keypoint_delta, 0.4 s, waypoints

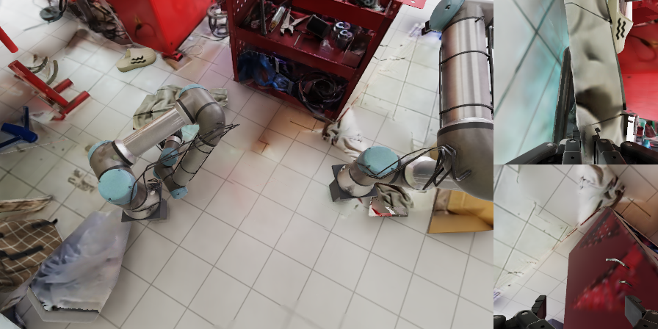R 646 572 754, -5 87 49, -99 0 -12, 88. L -393 1106 737, -7 44 90, -4 -90 43, 14. Camera 1194, -1 92 40, 100 1 0

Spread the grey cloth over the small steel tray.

R500500500504500501495500499 L501498497497463518500536483
